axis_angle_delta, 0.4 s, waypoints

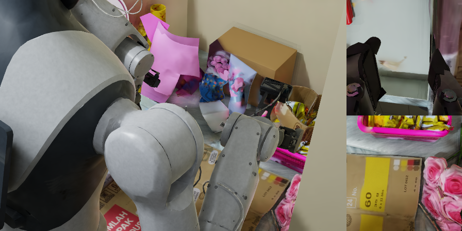R 459 -242 260, 81 12 -58, 14 -99 -1, 120. L 398 204 106, 2 18 -98, -6 -98 -18, 42. Camera -407 -591 1096, 60 46 -66, 61 -79 0

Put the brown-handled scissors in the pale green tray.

right position: 0.0 0.0 0.0; rotation: 0.84 -0.05 -0.54 0.1; gripper: 12.0
left position: -5.5 -11.3 -1.8; rotation: -0.68 0.10 0.73 5.2; gripper: 4.2
